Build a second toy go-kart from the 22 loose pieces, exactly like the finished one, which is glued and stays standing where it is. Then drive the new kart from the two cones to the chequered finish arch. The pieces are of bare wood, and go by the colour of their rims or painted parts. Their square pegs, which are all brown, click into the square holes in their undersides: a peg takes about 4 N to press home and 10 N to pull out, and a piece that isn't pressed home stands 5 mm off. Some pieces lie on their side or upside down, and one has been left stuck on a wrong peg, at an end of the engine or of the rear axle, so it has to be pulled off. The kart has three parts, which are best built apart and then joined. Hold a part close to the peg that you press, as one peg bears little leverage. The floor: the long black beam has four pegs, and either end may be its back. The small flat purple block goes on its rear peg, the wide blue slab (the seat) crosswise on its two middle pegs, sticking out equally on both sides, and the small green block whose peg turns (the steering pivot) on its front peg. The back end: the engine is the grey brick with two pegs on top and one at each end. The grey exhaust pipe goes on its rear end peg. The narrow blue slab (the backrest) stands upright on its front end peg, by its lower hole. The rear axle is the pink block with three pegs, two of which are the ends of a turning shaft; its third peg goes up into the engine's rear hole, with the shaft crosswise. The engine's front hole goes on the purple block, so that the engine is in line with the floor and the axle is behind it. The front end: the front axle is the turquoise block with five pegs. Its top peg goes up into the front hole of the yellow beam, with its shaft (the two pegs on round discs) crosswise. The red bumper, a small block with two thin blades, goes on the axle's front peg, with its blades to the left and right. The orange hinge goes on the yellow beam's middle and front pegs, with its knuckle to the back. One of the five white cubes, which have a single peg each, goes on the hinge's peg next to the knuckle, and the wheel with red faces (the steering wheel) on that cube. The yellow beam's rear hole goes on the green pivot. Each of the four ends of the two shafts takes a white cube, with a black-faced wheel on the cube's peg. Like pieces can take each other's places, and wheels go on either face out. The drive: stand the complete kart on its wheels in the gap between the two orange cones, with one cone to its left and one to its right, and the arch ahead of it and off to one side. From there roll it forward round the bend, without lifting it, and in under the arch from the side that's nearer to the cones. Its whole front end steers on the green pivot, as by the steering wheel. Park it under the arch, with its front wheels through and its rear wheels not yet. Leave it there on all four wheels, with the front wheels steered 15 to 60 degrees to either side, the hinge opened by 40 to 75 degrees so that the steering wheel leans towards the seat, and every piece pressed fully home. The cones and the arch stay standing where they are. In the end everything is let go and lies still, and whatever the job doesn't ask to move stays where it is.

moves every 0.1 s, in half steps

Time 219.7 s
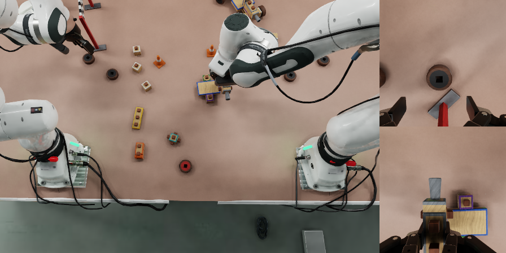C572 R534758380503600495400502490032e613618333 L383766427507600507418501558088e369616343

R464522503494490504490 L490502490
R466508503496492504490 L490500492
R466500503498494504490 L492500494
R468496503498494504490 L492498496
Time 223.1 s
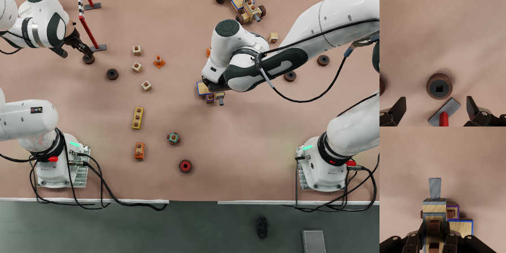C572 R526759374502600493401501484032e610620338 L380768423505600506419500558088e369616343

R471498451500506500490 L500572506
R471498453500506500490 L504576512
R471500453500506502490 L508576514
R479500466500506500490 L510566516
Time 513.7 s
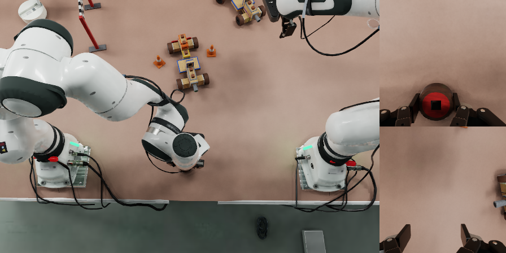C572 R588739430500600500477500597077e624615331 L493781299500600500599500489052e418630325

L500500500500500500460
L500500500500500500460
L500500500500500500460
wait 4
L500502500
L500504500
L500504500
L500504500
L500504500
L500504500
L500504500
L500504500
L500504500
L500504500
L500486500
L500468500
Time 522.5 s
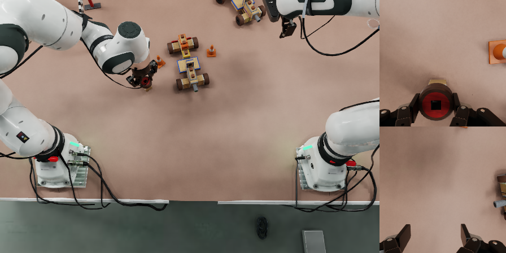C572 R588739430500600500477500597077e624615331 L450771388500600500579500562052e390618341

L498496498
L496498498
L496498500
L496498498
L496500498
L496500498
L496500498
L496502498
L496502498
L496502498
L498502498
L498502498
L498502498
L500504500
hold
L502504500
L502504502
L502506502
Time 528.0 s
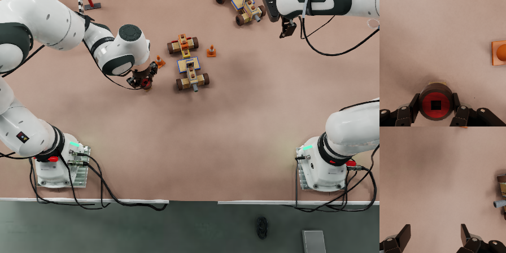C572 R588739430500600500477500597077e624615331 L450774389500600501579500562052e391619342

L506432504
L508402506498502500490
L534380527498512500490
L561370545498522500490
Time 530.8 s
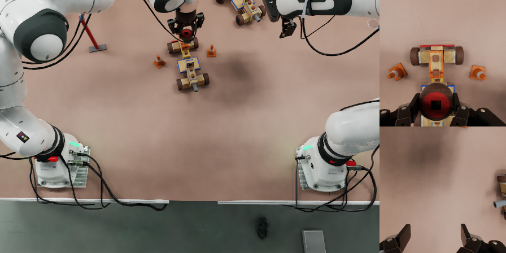C572 R588739430500600500477500597077e624615331 L494741426500600501597500524052e405632357

L492494492
L494498492
L498500492
L498502494
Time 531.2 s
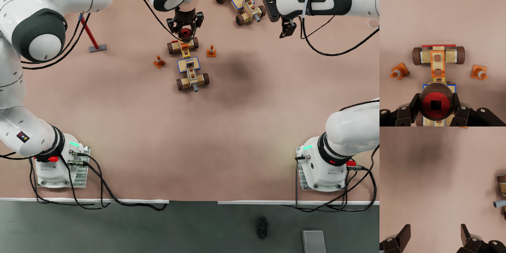C572 R588739430500600500477500597077e624615331 L494740426500600501597500524052e404632356

L498504494
L498502496
hold
hold
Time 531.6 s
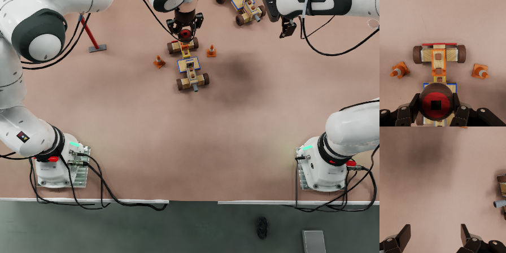C572 R588739430500600500477500597077e624615331 L493740425499600500597501525052e404632356

hold
hold
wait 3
L498506514
L495510528
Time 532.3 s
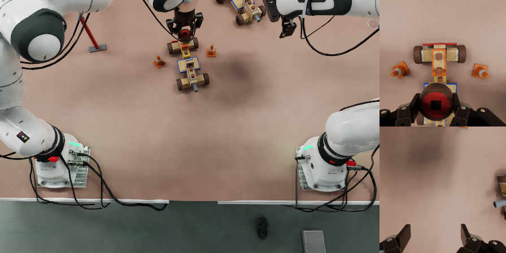C572 R588739430500600500477500597077e624615331 L493740425499600500597501524052e404632356

L493514540
L491518548
L499530540
L509540530
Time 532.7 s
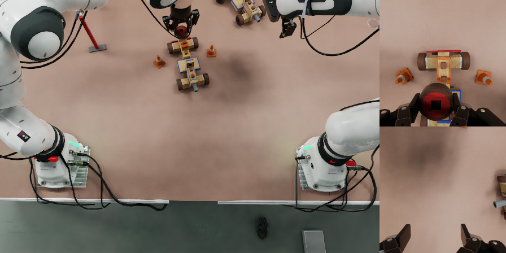C572 R588739430500600500477500597077e624615331 L489741430499600500597501524052e403632357

L516544520
L520544516
L518536514
L516530514
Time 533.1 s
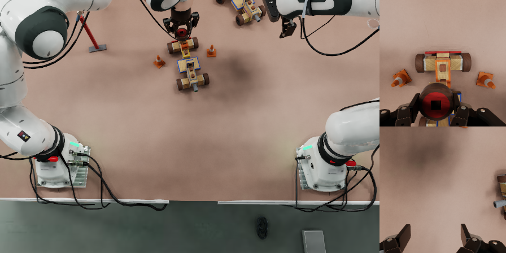C572 R588739430500600500477500597077e624615331 L490745430500600499597501525052e404633359

L516522514
L516518514
L514518514
L514518514
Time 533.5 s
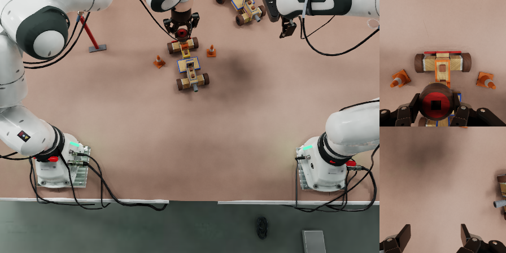C572 R588739430500600500477500597077e624615331 L490746430500600499597500524052e404634359

L514518514
L514518514
L512512514
L510506512
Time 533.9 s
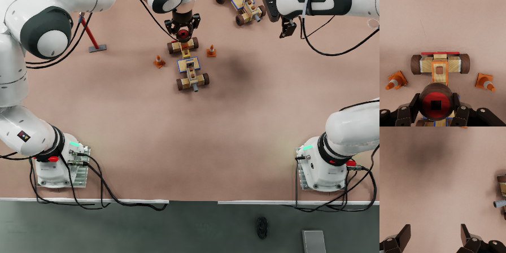C572 R588739430500600500477500597077e624615331 L491748431500600499597500525052e406635360

L506502508
L500498504
L496498500
L494498500
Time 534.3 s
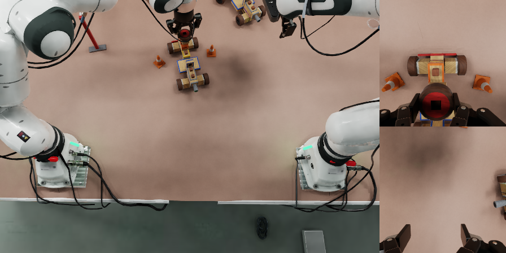C572 R588739430500600500477500597077e624615331 L493749432501600500597499524052e406636361

L494500498
L494500498
L494500498
L494502498
L492502498
L494502498
L494504498
L494504498
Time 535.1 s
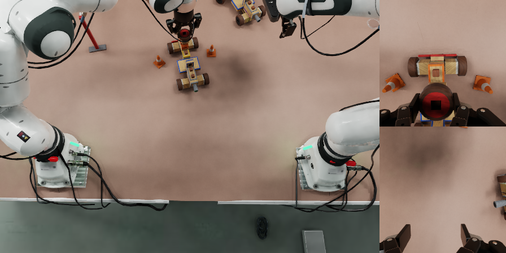C572 R588739430500600500477500597077e624615331 L492749432500600500597500524052e406637361

L496504496
L496504496
L496504496
L496502496
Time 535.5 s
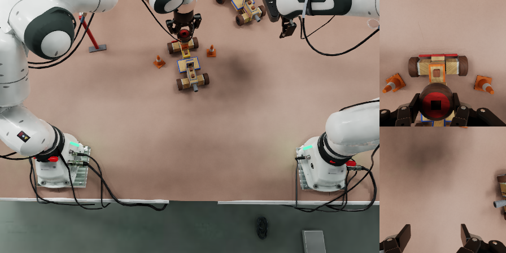C572 R588739430500600500477500597077e624615331 L492749432500600500597500524052e407637361

L498502498
L498502498
L498504498
L498504498
L498504498
L498506498
L498506498
L498508498
L498510498
L498512498
L498510498
L500508500
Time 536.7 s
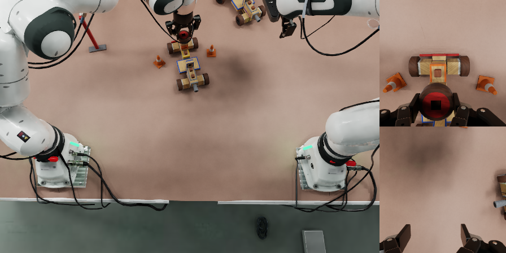C572 R588739430500600500477500597077e624615331 L491751431499600500597501524052e407637361

L502502502
L504500504
L504500504
L504500504
L504500504
L504500504
L504500504
L504500504
L504500504
L504500502
L504500502
hold
L502506502
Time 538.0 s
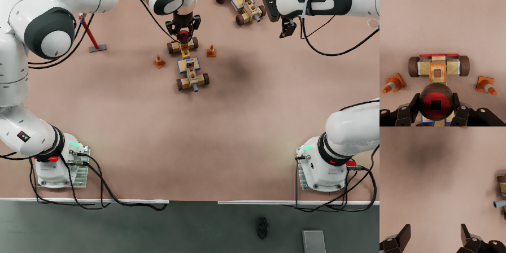C572 R588739430500600500477500597077e624615331 L491751432500600500597500525052e407637361

L502510500
L502514500
L502518500
L502522500
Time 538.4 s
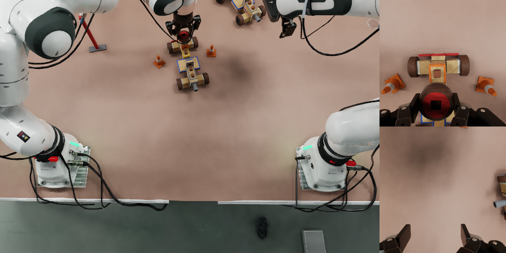C572 R588739430500600500477500597077e624615331 L492751432500600500597500525052e407637361

L502524498
L500522498
L500522498
L500522498
L500520498
L500520498
L500520498
L500520498
L500520498
L500522498
L500522498
L500522498
L500524498
L500524498
L500524498
L500524498
L500524498
L500524498
L500524498
L500524498
L500524498
L500524498
L500524498
L500516498
L500508498
L500504498
L500500498
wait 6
L500496498
L500494498
L500492498
L500492498
L500492498
L500492498
L500492496
L500494496
L500496496
L498498496
L498498496
L498498496
L498498496
L498498496
L498498496
L498500496
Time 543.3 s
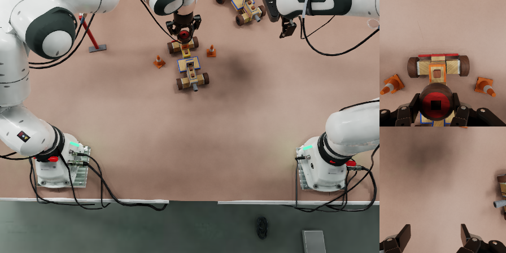C572 R588739430500600500477500597077e624615331 L492751432500600501597500525052e407637361

L498500496
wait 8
L496508498502500502490
L496514496
L496520496
L496524494
L494528494
L494534494502498500490
L494536494
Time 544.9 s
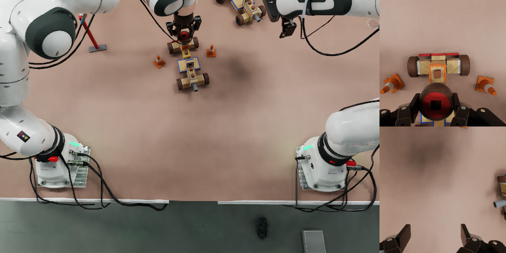C572 R588739430500600500477500597077e624615331 L492752431500600500597500524052e407637361

L494536494506498500490
L494534496506496502490
L494536496506496504490
L494536496504496506490
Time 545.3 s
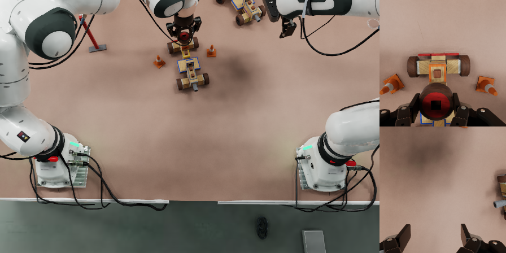C572 R588739430500600500477500597077e624615331 L492752431499600502597500524052e407637361

L494534496502496506490
L494534498498496504490
L492534498496496504490
L492534498496496500490
L492534498
L492534498498496500490
L492534498500496502490
L492534498
L492534498
L492534498
L492534498
L492534498
L492534498
L492534498
L492534498
L494522500498496500490
L496510504496498498490
L496502506494500498490
L498494506492500496490
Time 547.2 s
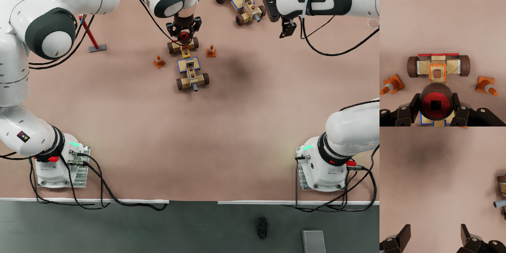C572 R588739430500600500477500597077e624615331 L492752431499600502597500524052e407637361

L498492506492500496490
L500492504494500498490
L502494504
L506494502
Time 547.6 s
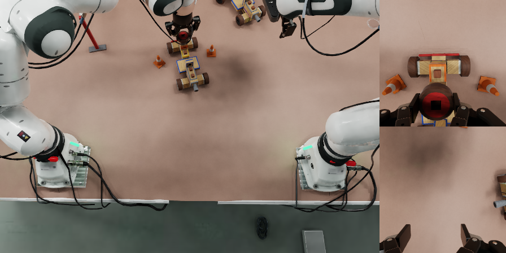C572 R588739430500600500477500597077e624615331 L491752432499600500597501523052e406637362

L506494502
L508494504
L508496504
L508498504
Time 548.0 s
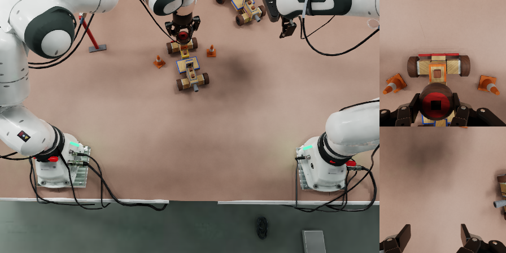C572 R588739430500600500477500597077e624615331 L491752431499600499597501523052e406637362

L508498506
L508500506
L508500506
L508500506
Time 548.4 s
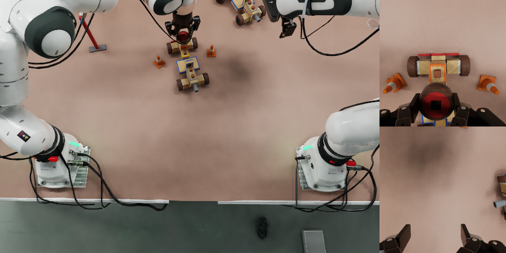C572 R588739430500600500477500597077e624615331 L491752431500600498597501523052e406637362

L508498506
L506498504
L504500504
hold
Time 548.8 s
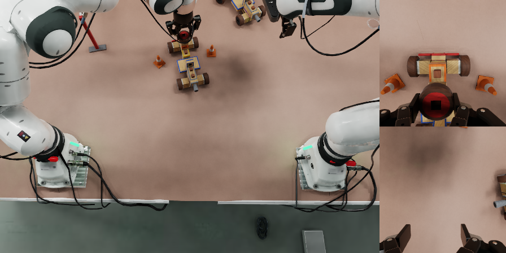C572 R588739430500600500477500597077e624615331 L492752432500600498597500523052e407638362

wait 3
L500502506500498500490
L498504512500496500490
L496504524500492500490
L495504534500488500490
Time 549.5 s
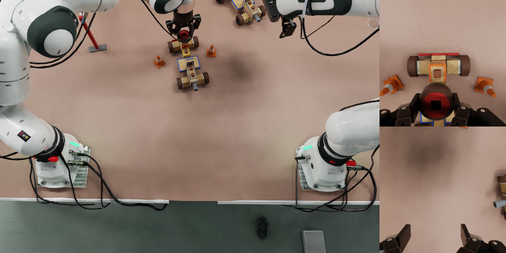C572 R588739430500600500477500597077e624615331 L492752434501600498597500525052e407639363

L491502546500482502490
L489502554500478502490
L485502564502472502490
L485504570502466502490
